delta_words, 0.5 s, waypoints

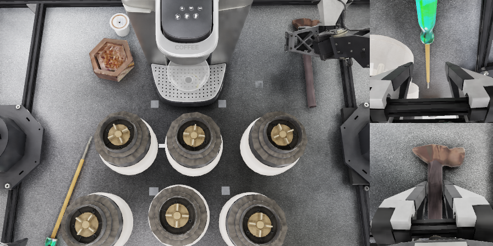R 301 786 450, -2 84 54, 100 1 3, 20. L -325 725 -62, 8 93 36, -97 -1 25, 45. Camera 805, -2 96 27, 100 2 0

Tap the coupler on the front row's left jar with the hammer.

R right 1 down 2 near 1 tipright 1 close 20 L right 2 up 11 near 5 tipnear 1 open 1
